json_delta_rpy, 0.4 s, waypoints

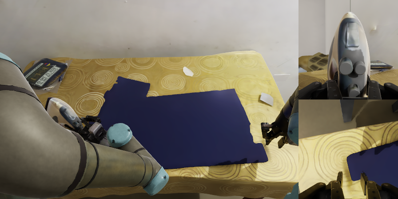R 371 -366 94, -1 0 -100, 22 98 0, 36. L 449 384 107, 50 87 0, 87 -50 0, 44. Camera 15 10 775, 63 8 -77, 4 -100 -7

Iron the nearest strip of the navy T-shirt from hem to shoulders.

{"right": {"rotation": {"roll": 0.0, "pitch": 0.1, "yaw": 0.0}, "grip": 0.40}, "left": {"position": {"x": 0.1, "y": 0.0, "z": 0.0}, "rotation": {"roll": 0.1, "pitch": 0.0, "yaw": 0.1}, "grip": 0.05}}
